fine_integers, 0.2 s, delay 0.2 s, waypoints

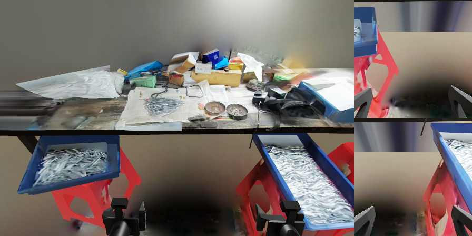R 437 -249 -21, 93 -1 -37, -1 -100 0, 89. L 443 243 -28, 92 1 -39, 0 -100 0, 89. Base. Camera 159 61 605, 77 2 -63, 2 -100 -2
43694,-24892,-2106,25954,-115,17513,8930,44263,24298,-2842,-26151,-22,-17316,8900,0,0,0

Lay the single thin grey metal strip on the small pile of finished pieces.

43694,-24892,-2106,25954,-115,17513,8930,44263,24298,-2842,-26151,-22,-17316,8900,981,0,0
